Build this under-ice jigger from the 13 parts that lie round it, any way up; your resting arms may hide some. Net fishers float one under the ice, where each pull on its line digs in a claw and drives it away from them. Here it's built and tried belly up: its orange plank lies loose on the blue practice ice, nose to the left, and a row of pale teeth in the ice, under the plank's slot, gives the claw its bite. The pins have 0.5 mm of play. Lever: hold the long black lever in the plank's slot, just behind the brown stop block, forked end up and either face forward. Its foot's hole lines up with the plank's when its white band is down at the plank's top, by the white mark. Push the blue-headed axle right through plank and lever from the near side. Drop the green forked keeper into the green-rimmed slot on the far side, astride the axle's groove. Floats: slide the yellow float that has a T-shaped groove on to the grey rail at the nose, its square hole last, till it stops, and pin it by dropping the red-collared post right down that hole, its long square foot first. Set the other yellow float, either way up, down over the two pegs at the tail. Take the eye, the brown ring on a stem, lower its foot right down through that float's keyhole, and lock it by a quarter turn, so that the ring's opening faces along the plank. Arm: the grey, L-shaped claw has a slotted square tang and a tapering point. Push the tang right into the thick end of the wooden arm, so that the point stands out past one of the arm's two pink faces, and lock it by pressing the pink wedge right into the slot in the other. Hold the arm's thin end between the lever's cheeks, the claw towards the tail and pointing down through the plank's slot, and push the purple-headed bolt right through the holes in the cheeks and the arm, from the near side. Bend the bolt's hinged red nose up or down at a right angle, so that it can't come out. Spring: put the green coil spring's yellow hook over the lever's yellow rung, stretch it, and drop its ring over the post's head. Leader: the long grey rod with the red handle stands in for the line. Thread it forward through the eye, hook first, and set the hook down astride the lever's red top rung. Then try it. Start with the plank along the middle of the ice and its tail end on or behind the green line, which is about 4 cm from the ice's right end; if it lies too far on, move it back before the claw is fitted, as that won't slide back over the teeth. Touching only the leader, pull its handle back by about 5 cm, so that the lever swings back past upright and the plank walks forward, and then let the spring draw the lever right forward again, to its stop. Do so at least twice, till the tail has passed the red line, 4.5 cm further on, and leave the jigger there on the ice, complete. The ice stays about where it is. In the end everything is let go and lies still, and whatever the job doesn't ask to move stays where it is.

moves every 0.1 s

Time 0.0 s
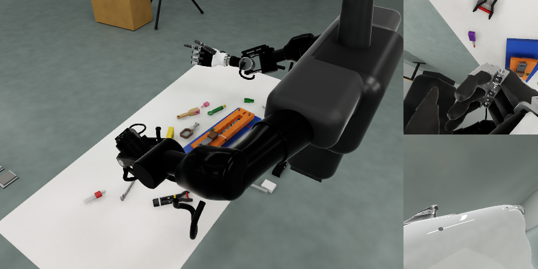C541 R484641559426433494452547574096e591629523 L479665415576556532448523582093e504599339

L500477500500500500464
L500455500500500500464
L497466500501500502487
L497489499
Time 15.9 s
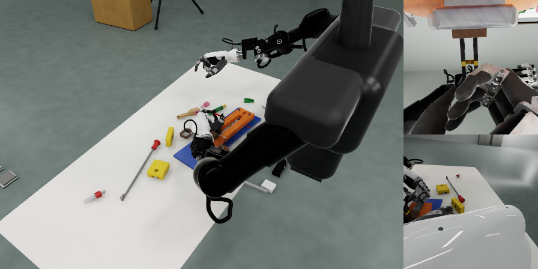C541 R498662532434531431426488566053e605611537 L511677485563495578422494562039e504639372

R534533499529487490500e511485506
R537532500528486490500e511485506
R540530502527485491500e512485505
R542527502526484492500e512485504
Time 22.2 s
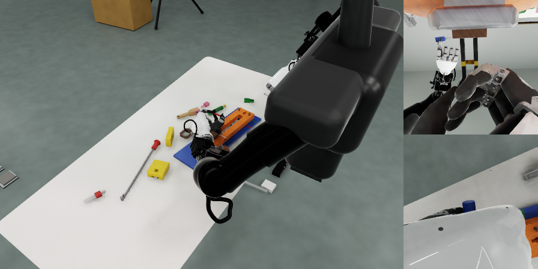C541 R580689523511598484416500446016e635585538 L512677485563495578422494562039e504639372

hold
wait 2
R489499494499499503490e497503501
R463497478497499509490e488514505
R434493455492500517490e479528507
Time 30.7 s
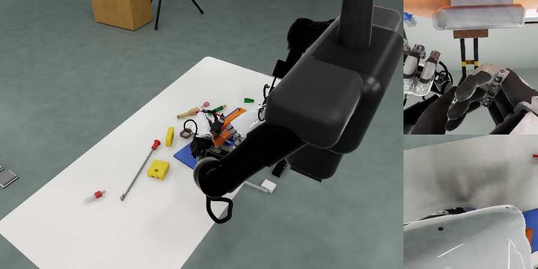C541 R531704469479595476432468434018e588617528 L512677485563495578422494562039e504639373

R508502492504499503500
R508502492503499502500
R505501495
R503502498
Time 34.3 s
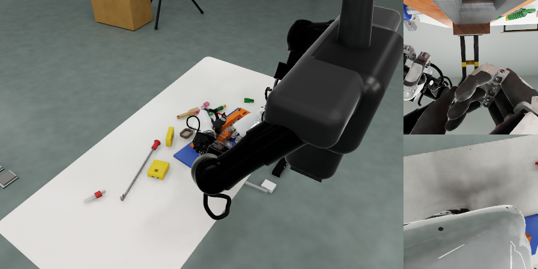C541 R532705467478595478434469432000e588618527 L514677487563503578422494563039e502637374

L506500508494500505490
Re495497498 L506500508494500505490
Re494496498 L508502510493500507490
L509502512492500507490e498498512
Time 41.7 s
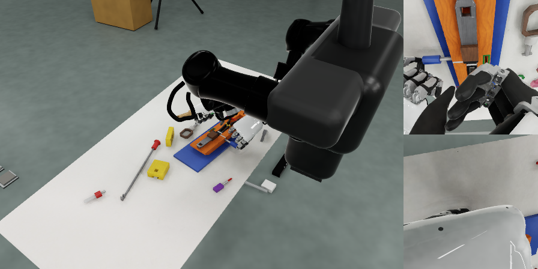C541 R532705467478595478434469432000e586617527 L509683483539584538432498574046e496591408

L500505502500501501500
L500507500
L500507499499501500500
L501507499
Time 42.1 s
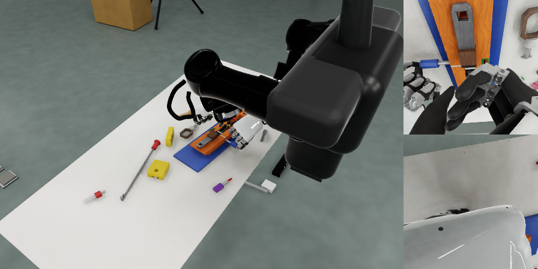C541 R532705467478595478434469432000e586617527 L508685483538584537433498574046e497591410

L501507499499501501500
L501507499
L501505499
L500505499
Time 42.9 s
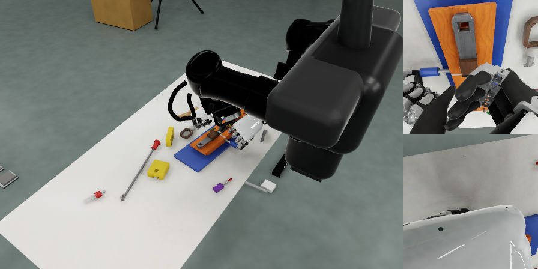C541 R532705467478595478434469432000e586617527 L508689482538585536433498574046e498593412

L500504500499501500500
L501505499
L501505499
L501505499
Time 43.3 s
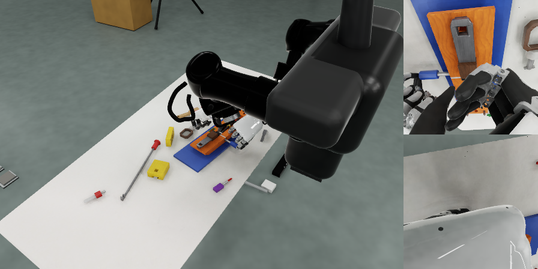C541 R532705467478595478434469432000e586617527 L507690481538586535434498575046e498593412

L501504500
L501503500
L502502500
L502501500
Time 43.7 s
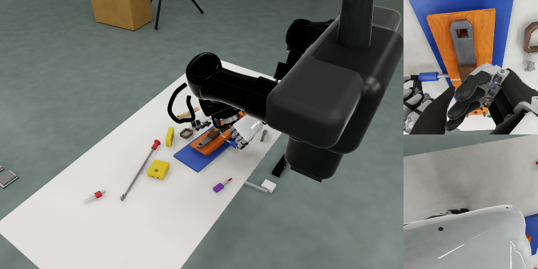C541 R532705467478595478434469432000e586617527 L507691481538586535434499575046e498594412

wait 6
L500503500
L500505499499501501500
L499506499
L499506500
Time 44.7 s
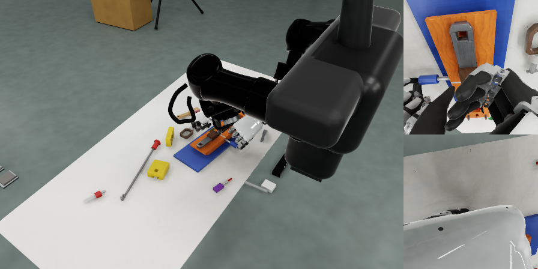C541 R532705467478595478434469432000e586617527 L507693481537586534434499576046e498595413

L500506499
L500505499
L499504499
L499504499
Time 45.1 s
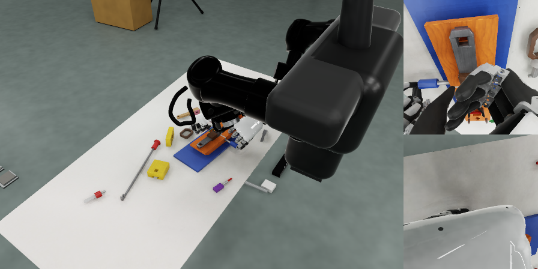C541 R532705467478595478434469432000e586617527 L507695481537586534435499576046e498597413

L500503500e497506496
L500503500e497507495
L497505497
L496505498
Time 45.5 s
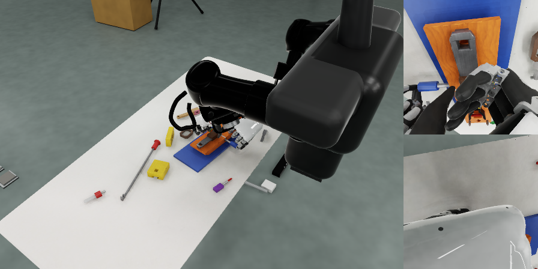C541 R532705467478595478434469432000e586617527 L507696481538586534435499576046e497599412

L497504499
L498504498
L498503499
L498503499
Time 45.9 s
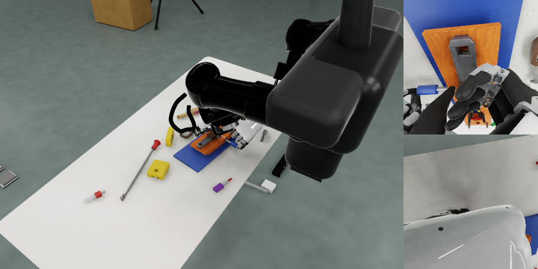C541 R532705467478595478434469432000e586617527 L507698480537586534435499576046e497600412

L498502499
hold
hold
hold
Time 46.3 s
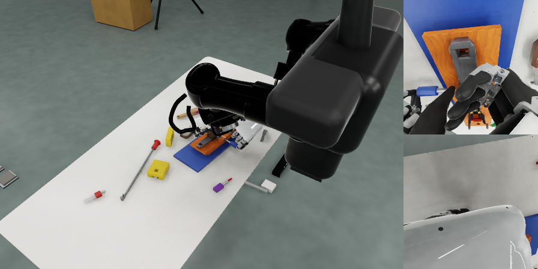C541 R532705467478595478434469432000e586617527 L507698480538586534435499576046e497600411

L499500500500500500460
L499500500500501500460
L499500500500500500479
L500500500500500500478
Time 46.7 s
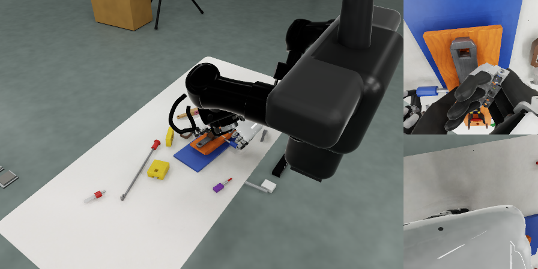C541 R532705467478595478434469432000e586617527 L507698480538586534435499576028e497600411

L500500500500500500478
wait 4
R498500502
R496499503
R495499504
R495499504
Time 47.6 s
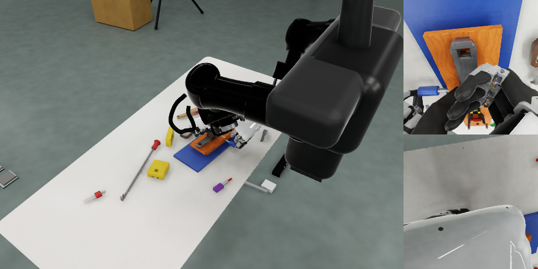C541 R531705468478595478434469432000e586616527 L507698480538586534435499576028e497600411

R494499505
R494499505
R495500506
R495500506
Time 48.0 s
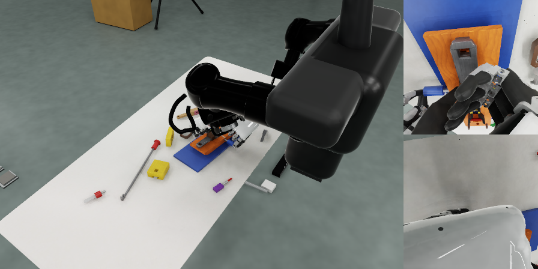C541 R529705470478595478434469432000e586616527 L507698480538586534435499576028e497600411

R494500506
R494500505
R495500504
R495499504
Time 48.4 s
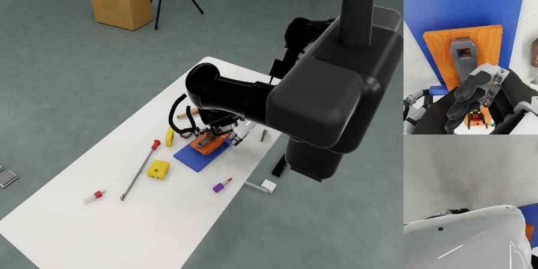C541 R527705472478595478434469432000e585616527 L507698480538586534435499576028e497600411

R495499504
R494500505
R495500504
R497500503
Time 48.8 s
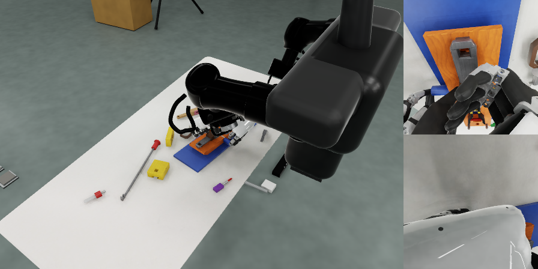C541 R526705472478595478434469432000e585615527 L506698480537586534435499576028e497600411

R498499503
R497499503
R497500503
R498500503
R498500503
R498500503
R499499502
R500499501
R501499500
R502499499
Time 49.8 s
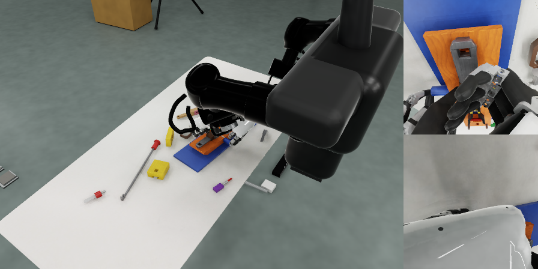C541 R526704472478595478434469432000e585615527 L506698480537586534435499576028e497600411

R503499498500499500500
R503499497
R504499496
R504500497
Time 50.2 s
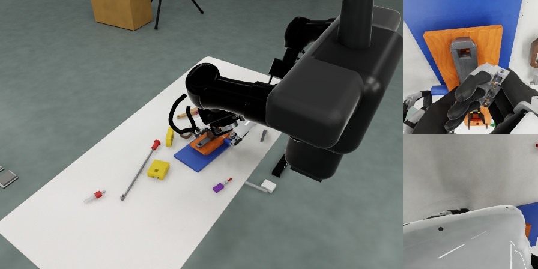C541 R527704471477595478434469432000e585615527 L506698480538586534435499576028e497600411

R503501499 L500500500500500500526e498503496
R502501499 L500500500500500500526e498503496
R502501499 L498501499500499500520
R502501499 L497500500500499500505
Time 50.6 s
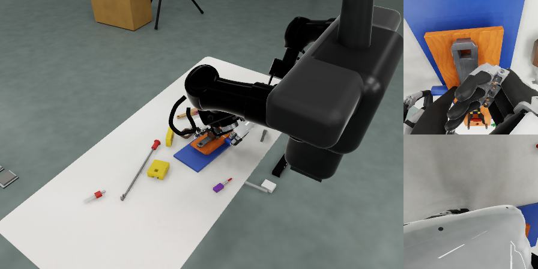C541 R527704471478595478434469432000e585615527 L507698480538586533435499576041e497601411

L498499500
hold
hold
hold
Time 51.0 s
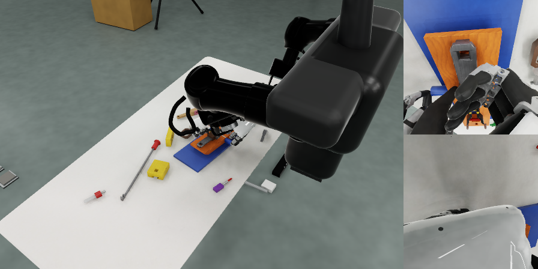C541 R527704471478595478434469431000e585615527 L507698480538586534435499576041e497601410

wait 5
R501492499
R502485499
R500480500
R500480500
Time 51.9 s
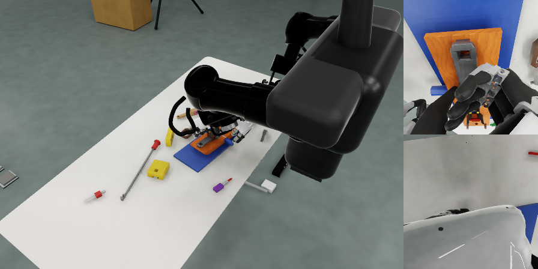C541 R529699470479595478434469431000e586611529 L507698480538586534435499576041e497601410

R499487500
R498495501
R498498501
R498498501
R498498501
R498499501
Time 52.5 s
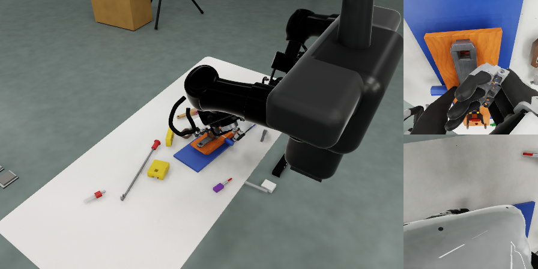C541 R529697470478595478434469431000e586609529 L507698480538586534435499576041e496601410

hold
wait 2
L498487499
L496473497
L493457498
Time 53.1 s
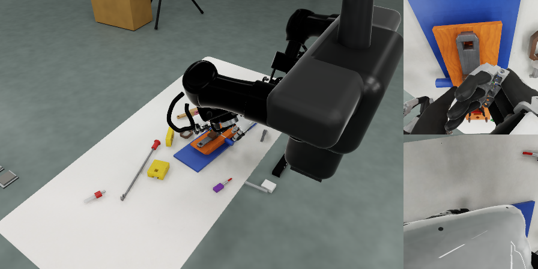C541 R529697470478595478434469431000e586609529 L507691479539586533435500576041e496595408

L493449499
L494444502
L495442502e509450489
L496464502e509466495
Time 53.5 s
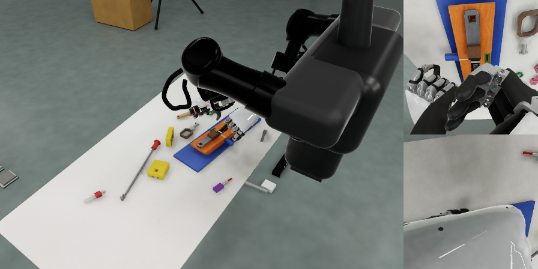C541 R529697470478595478434469431000e586609529 L506672478539586533434501576041e496580403

L496484504502501503500
L499498500
hold
hold
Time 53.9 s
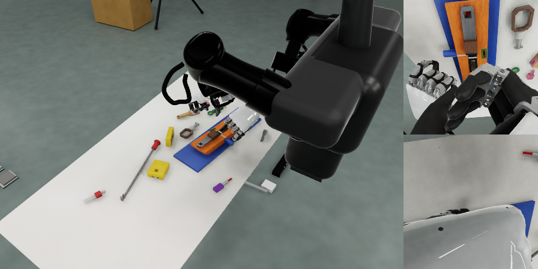C541 R529697471478595478434469431000e586609529 L506670479538586534435499576041e497578402

hold
L502500501502500496500e496505495
L506502503506499486500e487518481
L506502502511497477500e479532465
L497502496513493474500e480539454
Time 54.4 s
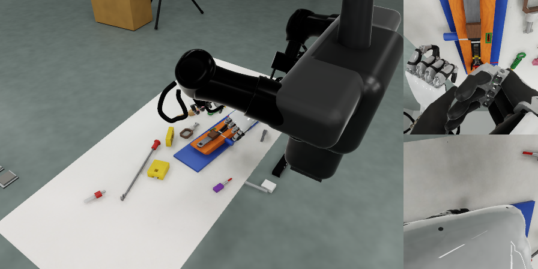C541 R529696470478595478434469431000e586609529 L509668481555571544435504576041e492584394

L487502490512492478500e486537454
L485504488508493486500e493525466
L491505491503496494500e498511484
L498502497
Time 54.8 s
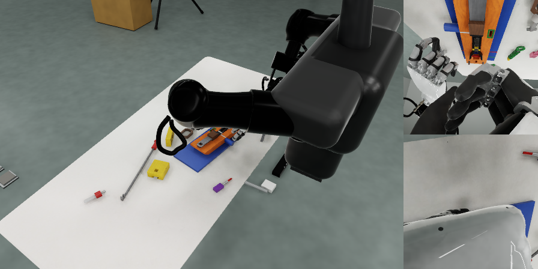C541 R529696470478595478434469431000e586609529 L505669478563556554431508572041e489594382

hold
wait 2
L501496500502500496500e499504494
L503486497507501489500e499512478
L499474490513501481500e501520460
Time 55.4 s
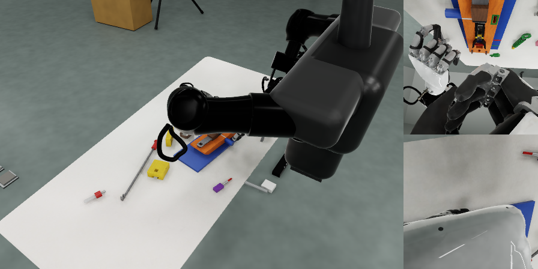C541 R529696470478595478434469431000e586609529 L507662479570544557434509575041e489596377

L488466478516499477500e506523447
L478463468517497479500e511520444
L475469464514496484500e514513451
L481482471508497490500e511507468
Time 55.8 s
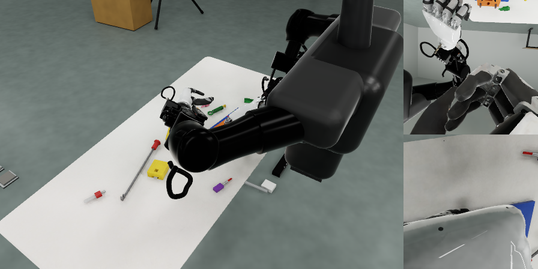C541 R529696470478595478434469431000e586609529 L500646469576511564435507576041e493603359

L490496485502498496500e506502485
L498501495
hold
hold
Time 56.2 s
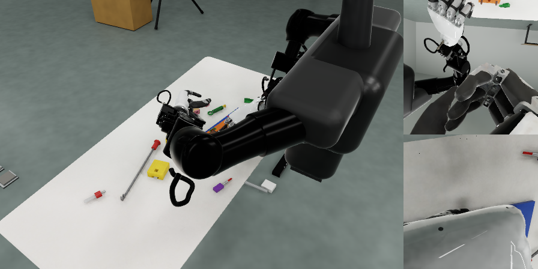C541 R529696470478595478434469431000e586609530 L499646466576508565435508575041e494604356

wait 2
R500492500499500500540
R500485500499500499540
R500488500500500500524
R500496500501500500506
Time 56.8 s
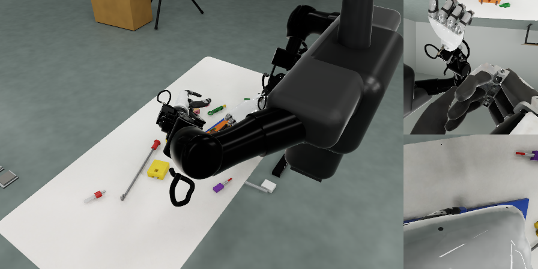C541 R529693470478595477434468432033e587606530 L499646466576508565435508575041e494604356

hold
hold
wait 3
R499499498499501500500e501502500
R496498495497503500500e503507500
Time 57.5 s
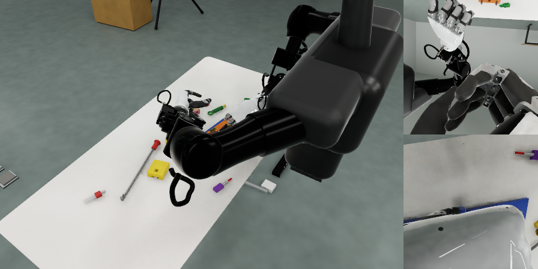C541 R528692470478595477433468433033e587607530 L499646466576508565435508575041e494604356

R493496490494506500500e507514501
R490494487491509500500e510520501
R488492487489512500500e514525500
R486490490487516499500e518529499
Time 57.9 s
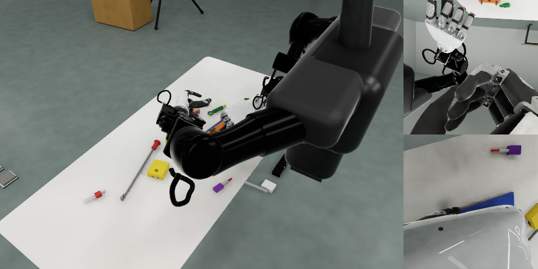C541 R523689465473591469425460448033e592615530 L499646466576508565435508575041e494604356

R485489495485518498500e522532497
R484490503485520498500e525533496
R485492513485522497500e528533493
R488494521485523496500e531532491
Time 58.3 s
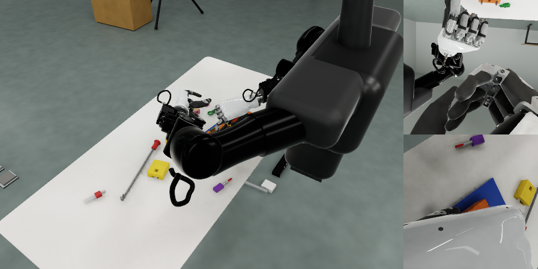C541 R516684467465584459413455481033e602628528 L499646466576508565435508575041e494604356

R492497529486524495500e533530489
R497502536486524493500e533527488
R503506540487523493500e533523486
R508509542489522493500e532520486
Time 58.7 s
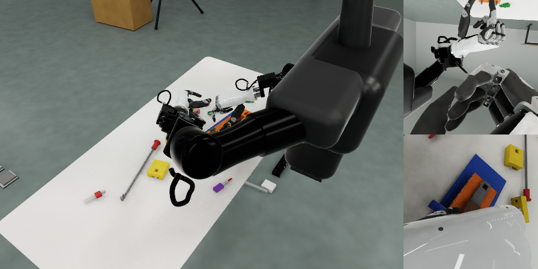C541 R514684482458580457409463519033e614638524 L499646466576508565435508575041e494604356

R513512542490521493500e530516486
R515512538492518494500e527512487
R516512532494514495500e522509489
R514509524496510496500e517506491
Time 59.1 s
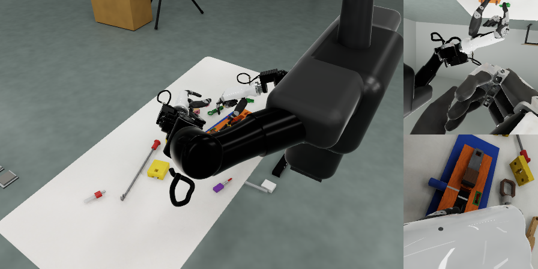C541 R519688497454579459414473543033e624643519 L499646466576508565435508575041e494604356

R510507514497506497500e510503495
R504503505499503498500e504501498
R501502502
hold
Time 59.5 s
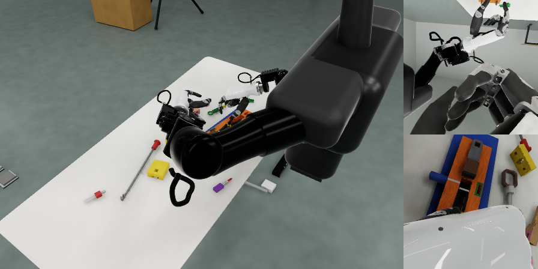C541 R521689499455579459415476547033e626644518 L499646466576508565435508575041e494604356

hold
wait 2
R500499503499501501500e502501499
R498497509498504501500e503503495
R496495518497509502500e504507490
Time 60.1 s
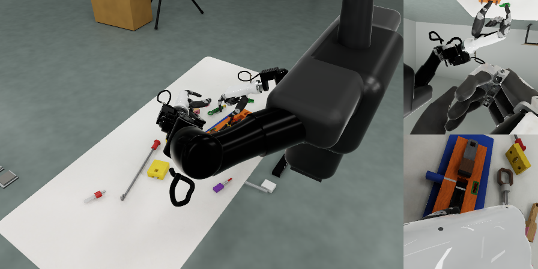C541 R520687502451578460418475551033e627645516 L499646466576508565435508575041e494604356

R497494527495513503500e505511485
R501495535493516502500e508512480
R506498543492519502500e508514476
R514502549491522502500e509514473
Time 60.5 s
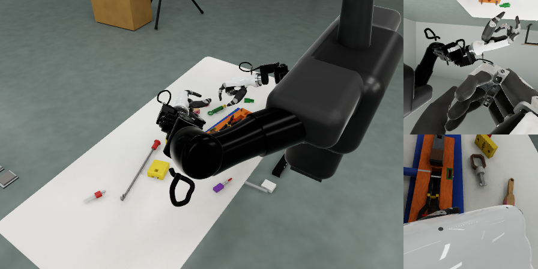C541 R520685518439572467434478572033e629650508 L499646466576508565435508575041e494604356

R524508552490524500500e510513472
R534514553490524499500e510511471
R542518550490524498500e510510470
R548522544490523498500e509508471
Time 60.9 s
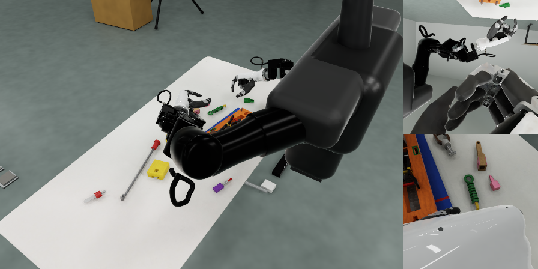C541 R534690540431569480462489592033e633654497 L499646466576508565435508575041e494604356

R549522537491521498500e508506474
R546522528493518497500e506504478
R536517518495514497500e504502484
R523511509496508498500e503501490
